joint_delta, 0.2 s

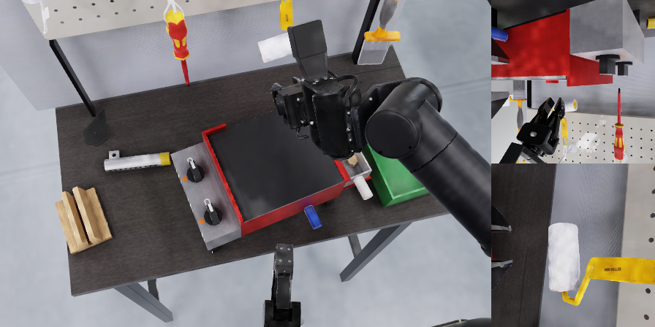R joints -25 -24 31 -96 -64 52 -45, 563 -140 209, 71 5 -70, 9 -100 2, 31. L joints 8 10 -70 -83 109 -50 -31, 301 -60 138, 95 -31 0, 0 0 100, 28. Camera 142 44 953, 38 -10 -92, -25 -97 0

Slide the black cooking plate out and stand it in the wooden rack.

R461540518561500520512499 L500500500500500500500501
